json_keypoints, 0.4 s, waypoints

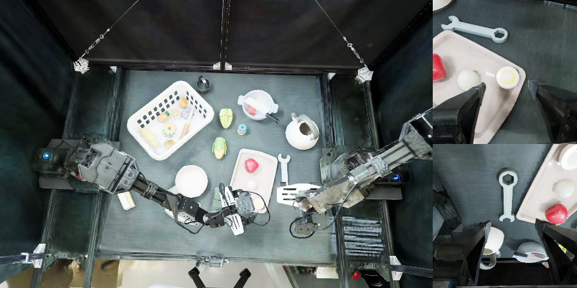R -76 -239 129, 30 0 -95, -1 100 0, 59. L -129 -111 59, 27 -77 -58, -94 -34 1, 58. Camera -233 18 1056, 30 0 -95, 3 -100 1
{"right": {"points": [-112.7, -239.6, 243.1, -75.8, -278.6, 128.8, -76.9, -200.0, 128.6]}, "left": {"points": [-162.0, -19.4, 128.3, -165.9, -124.8, 59.0, -92.6, -98.1, 58.2]}}

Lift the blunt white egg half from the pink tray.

{"right": {"points": [-112.7, -239.7, 243.1, -75.8, -278.8, 128.8, -77.0, -199.6, 128.7]}, "left": {"points": [-163.6, -22.1, 128.6, -167.8, -128.6, 60.9, -93.2, -101.9, 60.5]}}
